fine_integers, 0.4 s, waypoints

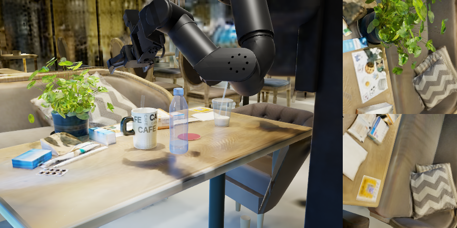R 361 -334 279, 80 21 -57, 27 -96 3, 107. L 363 322 271, 80 -22 -56, -27 -96 0, 107. Camera -578 1040 402, 70 -68 -23, -70 -71 0
36125,-33369,27897,-26661,-3862,-14073,10660,36286,32211,27118,26454,-3645,14004,10660

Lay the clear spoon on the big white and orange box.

33611,-30262,26523,-25732,-5884,-13374,5721,36351,31071,26276,25802,-5452,13362,5667
